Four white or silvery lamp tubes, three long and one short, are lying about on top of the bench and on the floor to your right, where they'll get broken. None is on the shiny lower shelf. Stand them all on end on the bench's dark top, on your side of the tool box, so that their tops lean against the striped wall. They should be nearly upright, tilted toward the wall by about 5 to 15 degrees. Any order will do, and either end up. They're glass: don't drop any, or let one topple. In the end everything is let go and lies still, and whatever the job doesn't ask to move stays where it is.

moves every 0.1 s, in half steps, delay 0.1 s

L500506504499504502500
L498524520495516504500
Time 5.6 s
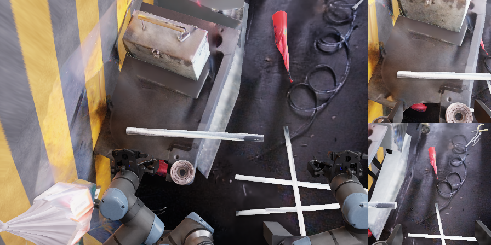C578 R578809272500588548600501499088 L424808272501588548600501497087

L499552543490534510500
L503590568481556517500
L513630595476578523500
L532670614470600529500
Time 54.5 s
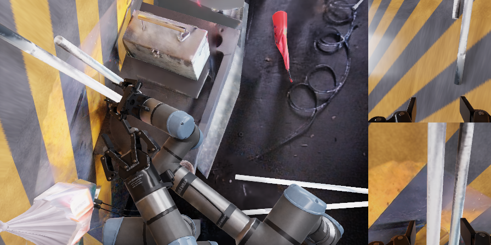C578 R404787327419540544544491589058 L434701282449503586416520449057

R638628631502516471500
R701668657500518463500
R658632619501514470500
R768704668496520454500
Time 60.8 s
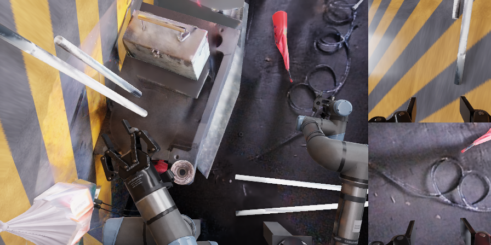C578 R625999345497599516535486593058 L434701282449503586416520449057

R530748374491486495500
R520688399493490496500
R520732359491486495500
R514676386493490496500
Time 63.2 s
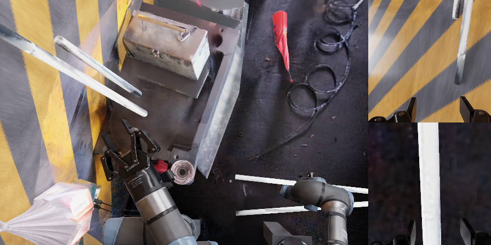C578 R622999249500600500510500600058 L434701282449503586416520449057

R499502493
R500502496
hold
hold
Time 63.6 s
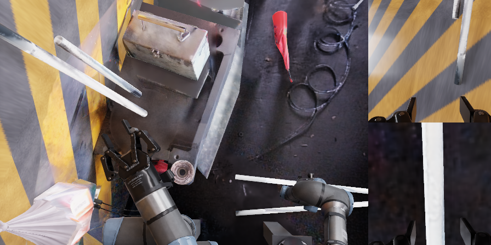C578 R622999247500600500510500600058 L434701282449503586416520449057

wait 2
R501508503
R501530503
R501556503
R501574498
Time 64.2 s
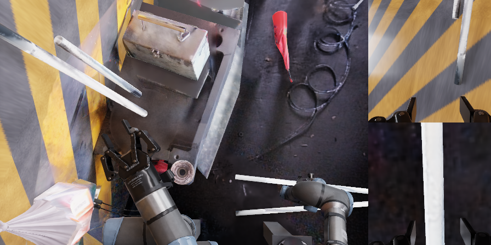C578 R622999248500600500510500600058 L434701282449503586416520449057

R500578496
R498566495
R498544495
R498526496
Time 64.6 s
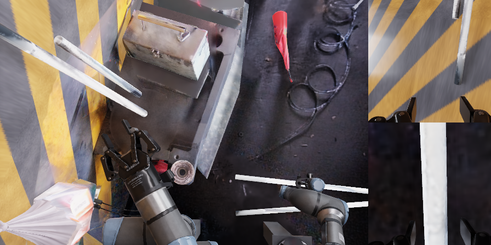C578 R622999248500600500510500600058 L434701282449503586416520449057

R499514497
R499506497
hold
hold
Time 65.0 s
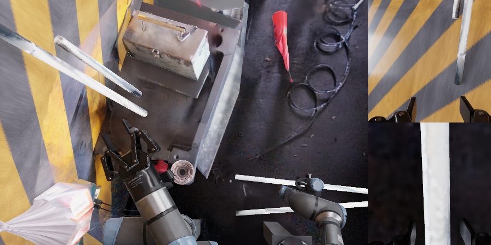C578 R622999247500600500510500600058 L434701282449503586416520449057

hold
hold
hold
R500500500500500500460
R500500500500500500460
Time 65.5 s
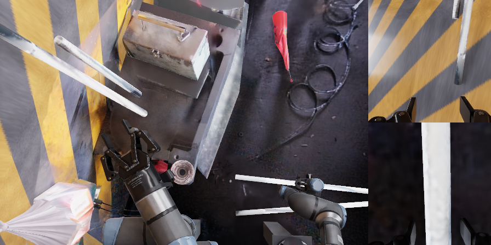C578 R622999247500600500510500600058 L434701282449503586416520449057

R500500500500500500460
hold
R500500500500500500460
R500500500500500500468
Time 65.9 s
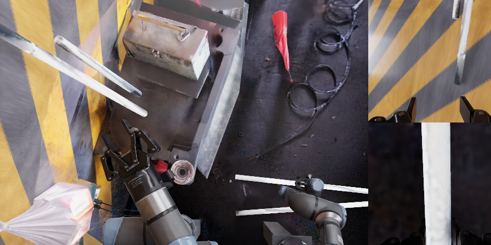C578 R622999247500600500510500600032 L434701282449503586416520449057

R499500502500500500469
R500500500500500500469
R500500500500500500469
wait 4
R500494500
R500488500
R499474502
